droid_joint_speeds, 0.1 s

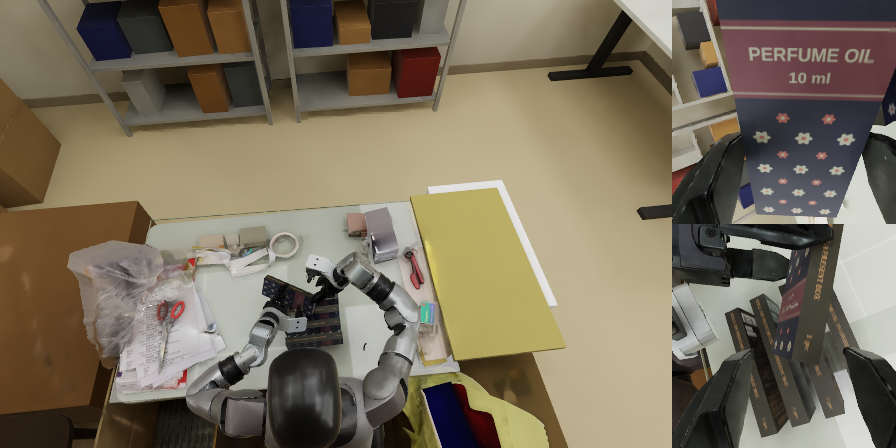R joints -76 -38 38 7 39 78 56, 299 -11 179, -3 61 -79, 91 -31 -27, 51. L joints -29 48 -46 -32 53 38 -42, 321 79 122, 79 -28 -54, -48 26 -84, 61. Camera -89 -46 1124, 54 -4 -84, -9 -100 -2

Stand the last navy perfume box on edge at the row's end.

[-0.16, 0.19, -0.14, 0.30, 0.02, 0.26, -0.12, 0.31, 0.23, -0.42, -0.29, 0.07, 0.65, 0.41, 0.45, 0.42]
